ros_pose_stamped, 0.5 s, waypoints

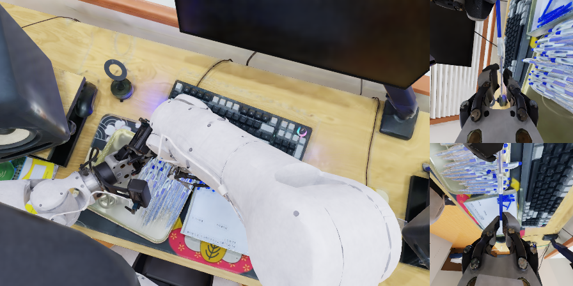R 358 -14 147, 0 -2 -100, 98 -18 1, 4. L 373 96 108, 78 -58 -22, -39 -17 -91, 8. Camera 205 -112 958, 25 8 -96, 31 -95 0
right_pose: {position: {x: 0.3582, y: -0.0144, z: 0.1469}, orientation: {x: 0.768, y: 0.641, z: -0.007, w: 0.009}}
right_gripper: {position: 0.0043}
left_pose: {position: {x: 0.3726, y: 0.0964, z: 0.1079}, orientation: {x: -0.474, y: 0.623, z: -0.599, w: 0.171}}
left_gripper: {position: 0.0081}

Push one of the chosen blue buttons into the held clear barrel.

right_pose: {position: {x: 0.3580, y: -0.0104, z: 0.1452}, orientation: {x: 0.769, y: 0.640, z: -0.007, w: 0.005}}
right_gripper: {position: 0.0000}
left_pose: {position: {x: 0.3725, y: 0.0964, z: 0.1077}, orientation: {x: -0.474, y: 0.622, z: -0.599, w: 0.171}}
left_gripper: {position: 0.0000}
